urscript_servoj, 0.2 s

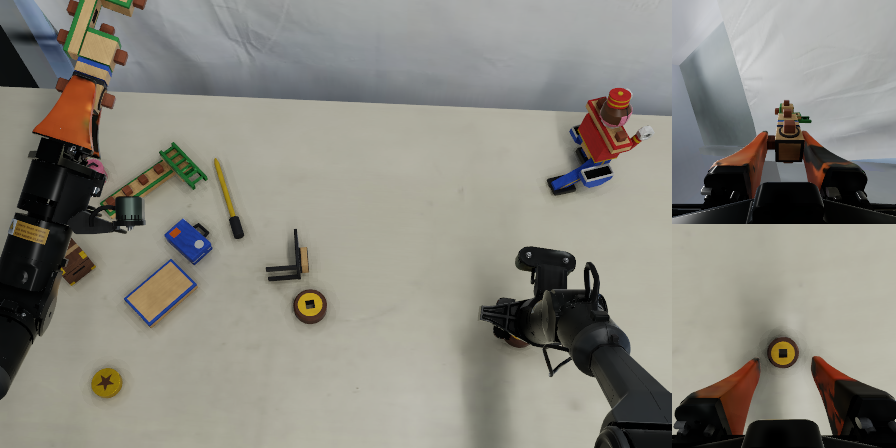R joints -7 98 -43 -3 27 10, 308 -309 61, 26 -5 -96, -13 -99 1, 69. L joints -4 76 -45 17 -49 92, 403 234 440, 90 -24 37, 43 25 -87, 42. Camera -17 -42 989, 46 2 -89, 4 -100 0
servoj([-0.1287, 1.7038, -0.7528, -0.0585, 0.4742, 0.1797]) # right
rq_move(79) # right
servoj([-0.0666, 1.3289, -0.7923, 0.2985, -0.8495, 1.6043]) # left
rq_move(147) # left

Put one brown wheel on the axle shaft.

servoj([-0.1279, 1.7116, -0.7365, -0.0504, 0.4548, 0.1816]) # right
rq_move(78) # right
rq_move(255) # left
